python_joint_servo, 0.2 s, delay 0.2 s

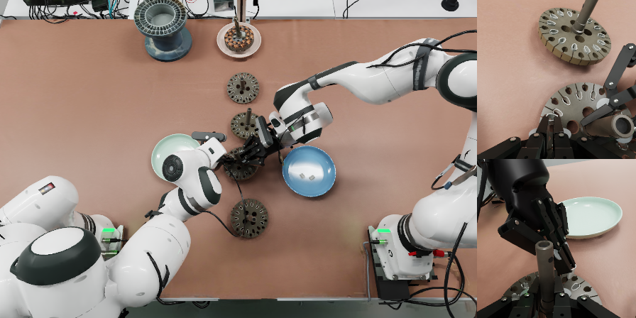R joints -5 52 57 -125 86 164 -150, 266 18 57, -27 82 -51, 96 22 -15, 18. L joints 44 -49 -122 -136 -122 163 32, 275 69 46, 40 -36 -84, -21 -93 30, 8. Camera -93 25 1043, 34 0 -94, 0 -100 0
right.servo_j([-0.084, 0.908, 0.999, -2.185, 1.498, 2.865, -2.613])
right.gripper.move(0.018)
left.servo_j([0.764, -0.858, -2.137, -2.373, -2.136, 2.854, 0.557])
left.gripper.move(0.008)

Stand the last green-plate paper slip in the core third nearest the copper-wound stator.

right.servo_j([-0.078, 0.916, 0.995, -2.180, 1.501, 2.869, -2.616])
right.gripper.move(0.000)
left.servo_j([0.747, -0.804, -2.129, -2.400, -2.082, 2.867, 0.533])
left.gripper.move(0.000)
